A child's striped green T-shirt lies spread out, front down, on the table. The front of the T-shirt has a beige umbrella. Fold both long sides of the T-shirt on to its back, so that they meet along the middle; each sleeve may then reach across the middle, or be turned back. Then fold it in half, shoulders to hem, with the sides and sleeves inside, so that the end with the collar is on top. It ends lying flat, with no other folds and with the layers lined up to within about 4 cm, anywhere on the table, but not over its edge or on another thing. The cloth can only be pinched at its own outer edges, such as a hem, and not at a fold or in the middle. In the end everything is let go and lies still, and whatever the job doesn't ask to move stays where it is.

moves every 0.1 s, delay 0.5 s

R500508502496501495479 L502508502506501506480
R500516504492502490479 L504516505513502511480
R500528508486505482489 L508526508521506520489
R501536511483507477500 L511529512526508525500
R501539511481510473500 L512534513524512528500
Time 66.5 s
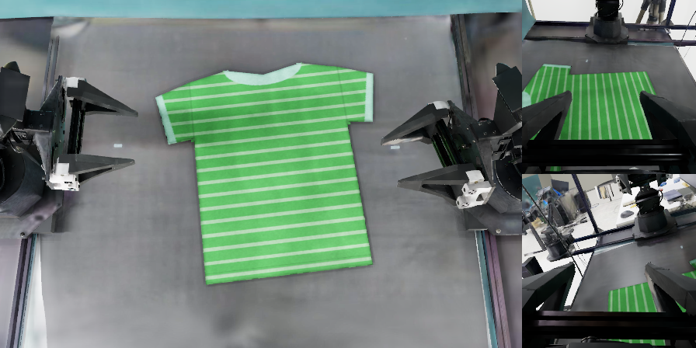C574 R544654298401502486487534593067 L457658308598520501501497400066

R500538512481512472500 L512535514523515529500
R499536512482516472500 L512535514518519530500
R499536512484518471500 L512535513515522530500
R499537512491519470500 L513534513509526528500
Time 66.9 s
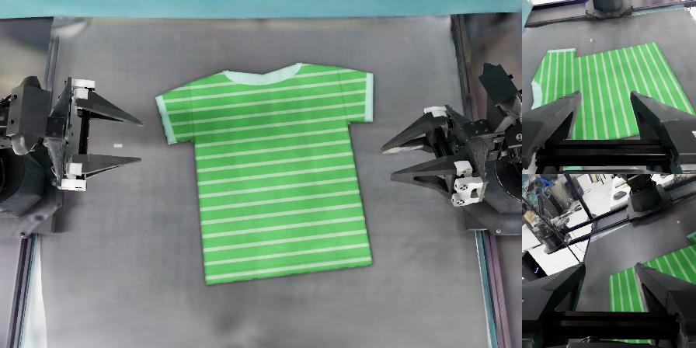C574 R544662299402516489497547588046 L458666309593537501495516401047

R499538511494520469500 L513535512505529527500
R499538511497522469500 L513536513498531524500
R500539512500524469500 L513536513493533521500
R500539512506526471500 L513535513486533515500
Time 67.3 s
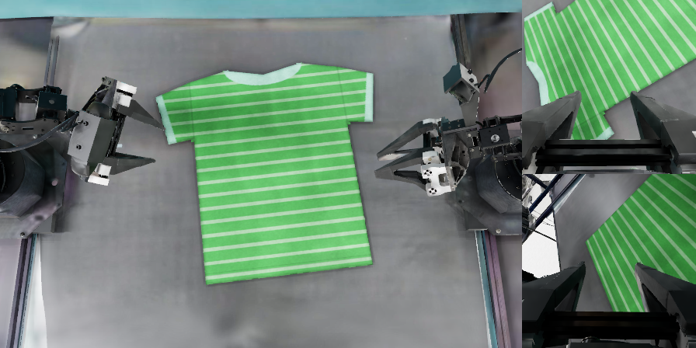C574 R545679304413549496533563570046 L461681313572570498463536414047

R499539512510526471500 L513536512481533511500
R498536511514523475500 L513532511478529505500
R498532511516521479500 L512528509476525501500
R498523508515514486500 L509519507481517498500
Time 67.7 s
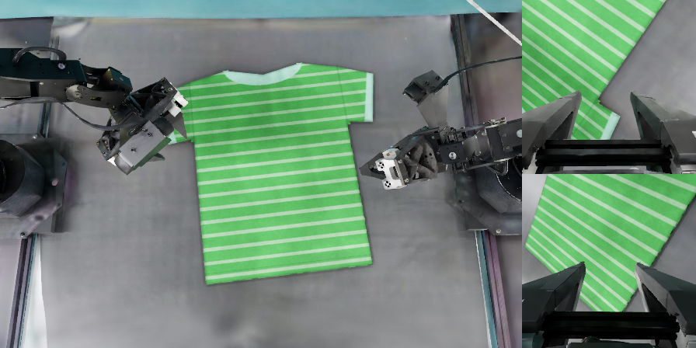C574 R546695308441580512574547547046 L464696317539590480423520439047

R497514506512509491500 L508510505485511496500
R496504503507503496500 L507501503492506496500
R496498501504500499500 L505495502496502497500
R496495500 L504492501498500497500
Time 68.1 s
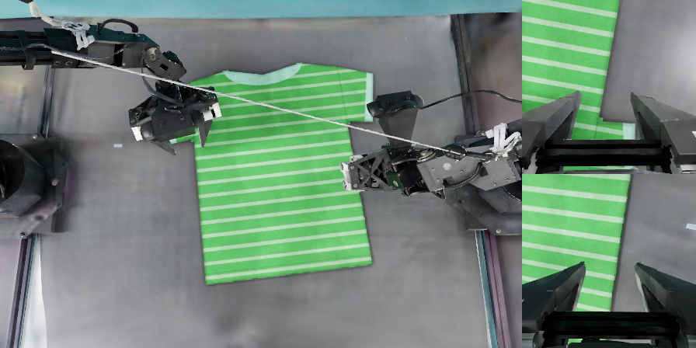C574 R547710313480592534597513520046 L467711321512586450403499474047

R495494499 L504492501
R496494499 L504492502
R496494499 L503492502
R497495499 L503492502
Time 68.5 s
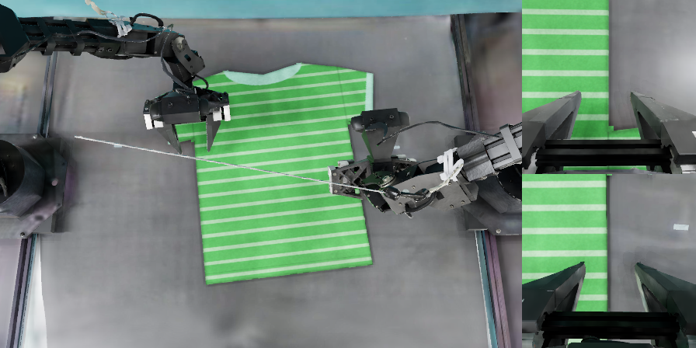C574 R548717315496589546600499509046 L468717323506577436401497488047

R497496499 L502494501
R499497499 L502495501
R499497500 L501497501
R498497500 L500498501
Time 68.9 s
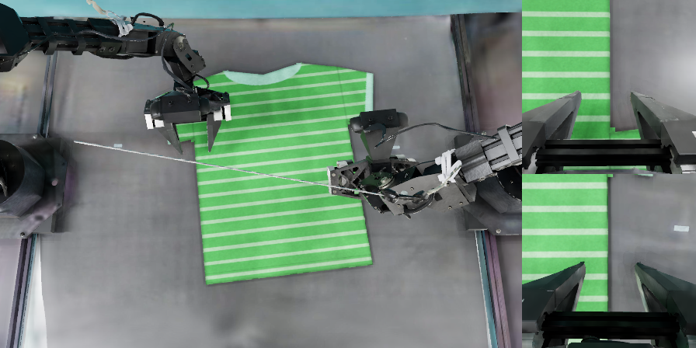C574 R548717315496588547600499510046 L469717322506576435401498488047

hold
hold
hold
hold
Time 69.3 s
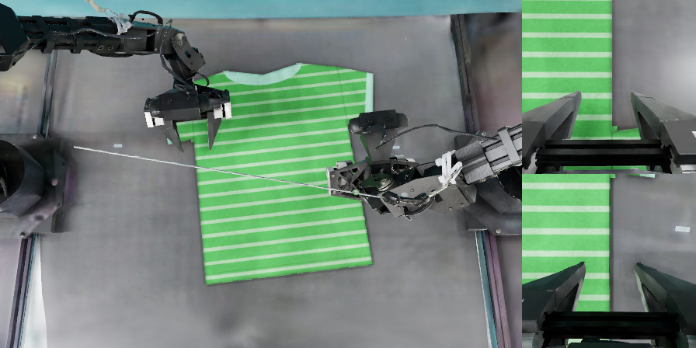C574 R547716315496588548599499510046 L469716323507576435401499488047

hold
R499509501 L500509501
R496518503 L499518502500501500500
R498523503 L499524503
R500524503 L498525501
R502520504 L497521500
R504516504 L497516499
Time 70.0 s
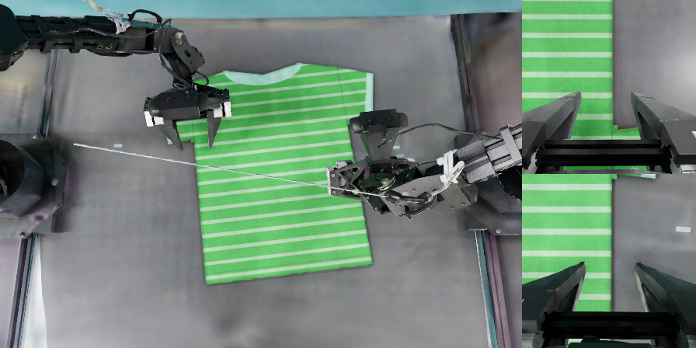C574 R547716315495588548599500510046 L469715323508576435401500488047

R506511504501501498460 L496512498499500502460
R507509503500502498460 L496509498500500503460
R508507504500502497468 L496507498499500503468
R507507503500501497487 L496506498499500502487
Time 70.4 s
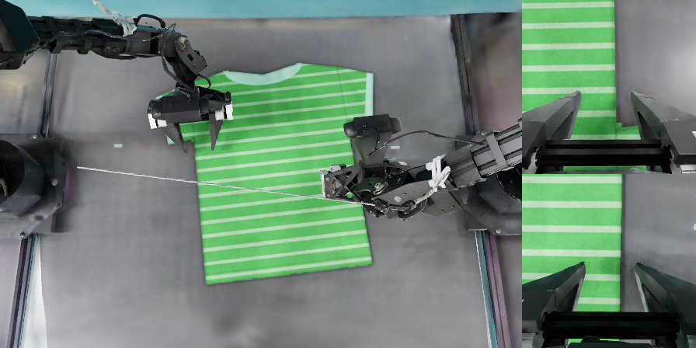C574 R544720314493588547599502511046 L470720324508576436401502489047

R508507503501501497489 L496506498499500502490
R507506503501501497489 L497506498500500502490
R506505503500501498489 L497505498500500502490
R504503502 L497503499
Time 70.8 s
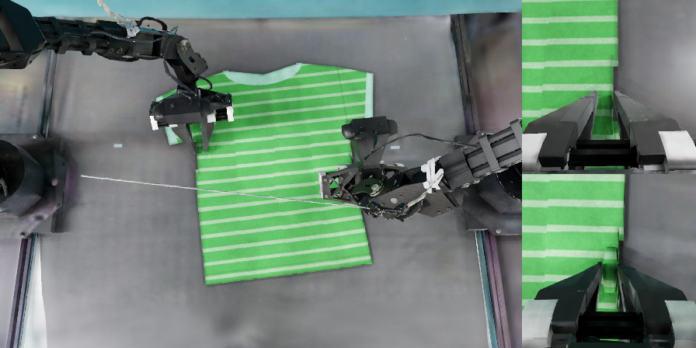C574 R543723314492588547599503511012 L470723324508576436401502489012

R503502502 L497502498
R503502501 L498501499
R503502501
R503502501
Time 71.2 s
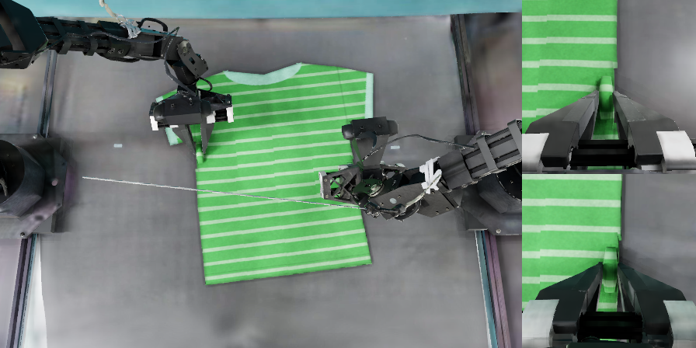C574 R544724315494588548599501511012 L470723324508576436401501489011

R502501501
hold
R502501500
R502501500 L502491500
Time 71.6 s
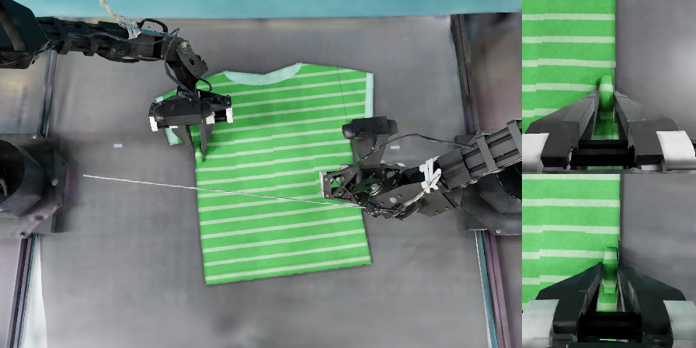C574 R545724315494588548599501511012 L469724324507576436401500489011

R503501501 L505482501500500501490
R503502501 L511467501500501502490
R502501501 L518453502500501501490
R502501501 L525448502501501502490
R502501500 L528449501501502503490
R503502501 L535453502500502504490
R503502501 L539456503500502505490
R503502501 L543466503500502508490
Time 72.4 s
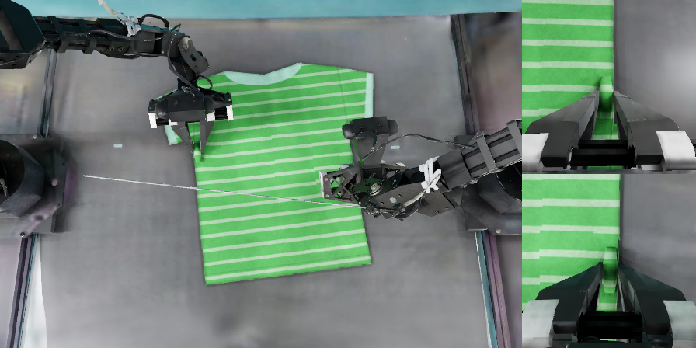C574 R545724315494588548599501511012 L470719324504576435401495488011

R503501501 L547473502500502509490
R502501500 L549486502499502511490
R502501501 L549496502499503512490
R503501501 L542513501499503513490
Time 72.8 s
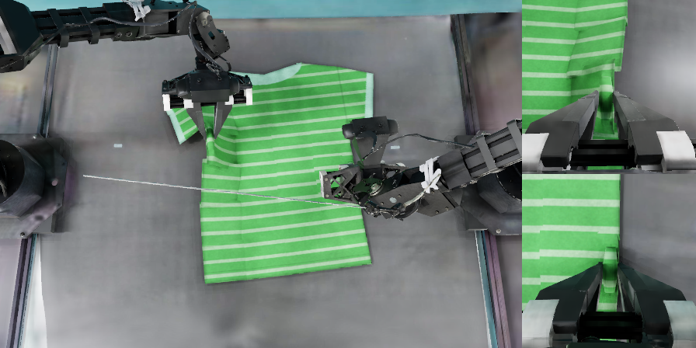C574 R545724315494588548599501511012 L479704325499575434402487487011

R502501501 L535522499498502513490
R502501501 L522528499499502510490
R503501501 L511527498499502507490
R503502501 L506518497500502503490
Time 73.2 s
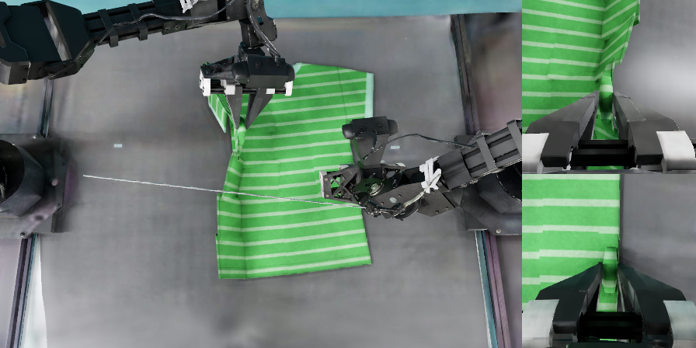C574 R545724315494588548599501511012 L494698327486573433405471488011

R503502501 L504510497500501501490
R502501501 L505500498500501498528
R502501500 L506493497500502496528
R502501500 L508488498501501493521
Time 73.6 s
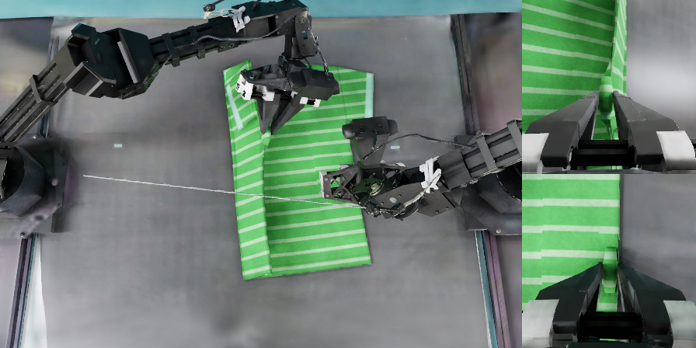C574 R545724315494588548599501511012 L503709328472567432412453489011

R502502501 L509488498501501491505
R500491500500500498490 L503480505503494492500
R498480500 L498470513505487493500
R490464499500501497490 L492461526509476492500
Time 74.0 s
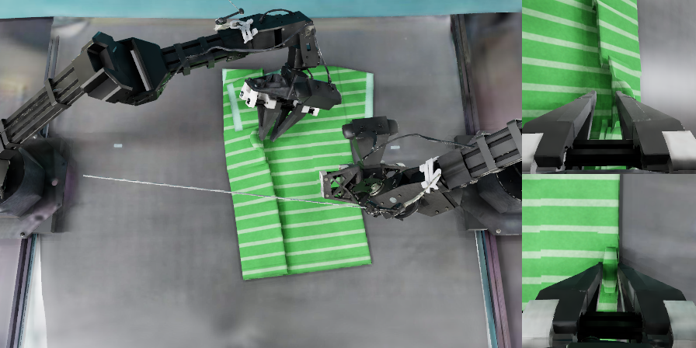C574 R545724315494588548599501511012 L503716328469565431415448489025

R481451498500501497490 L487462539511468491500
R472447496500501496490 L483469544514464490500
R469448496500501494490 L481476544515463490500
R462453495501501492490 L481486541516464490500
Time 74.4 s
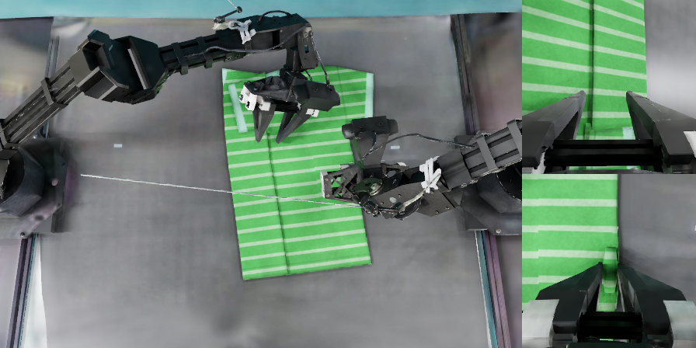C574 R546723315496588548599498511012 L503717328473567431414451485038

R458459494501501489490 L482492541517464491500
R453469494501501486490 L481498543517465491500
R450476494501501484490 L480502546518465491500
R449492494501501482490 L480503545517468492500
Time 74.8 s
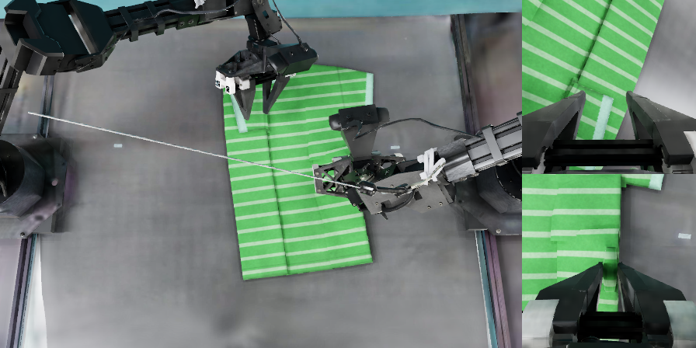C574 R541710315504587549599490511012 L497709340503577436424460448038

R450504494502501481490 L481503543517470493500
R459519496502501482490 L486500533514478494500
R467528496502501483490 L491498525511484495500
R480532498502501486490 L497494515507492496500
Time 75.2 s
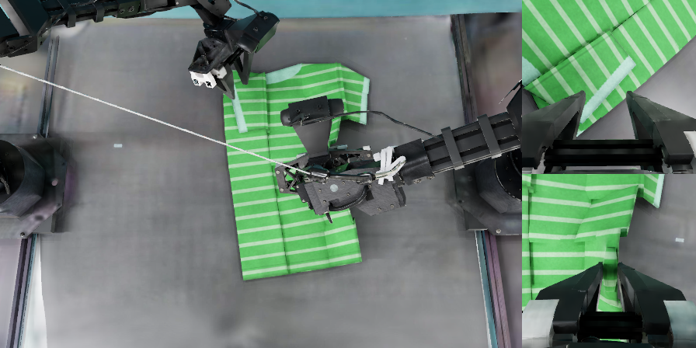C574 R527698313519584550596472511012 L489711353531586459453477415038

R489530500502500490490 L500492509504496497500
R495521500501500494490 L502490506503499498500
R496512500501500497490 L502490505502499498500
R495501500500500500527 L502490505502499498500
